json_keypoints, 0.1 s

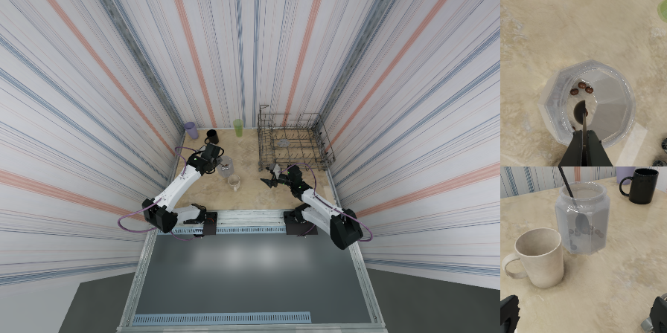R 220 -87 178, 42 86 -28, 90 -44 -1, 80. L 290 209 222, 61 5 -79, 54 -76 36, 3. Camera -167 -2 954, 49 0 -87, -1 -100 -1
{"right": {"points": [169.5, -190.9, 211.2, 175.3, -65.2, 178.7, 264.9, -109.3, 177.6]}, "left": {"points": [217.4, 202.3, 317.4, 296.5, 199.9, 226.5, 284.3, 217.2, 218.3]}}

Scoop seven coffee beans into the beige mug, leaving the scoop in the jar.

{"right": {"points": [169.5, -190.9, 211.1, 175.0, -65.1, 178.6, 265.1, -109.4, 177.4]}, "left": {"points": [217.8, 203.9, 319.1, 297.6, 203.8, 228.9, 286.8, 219.0, 221.6]}}
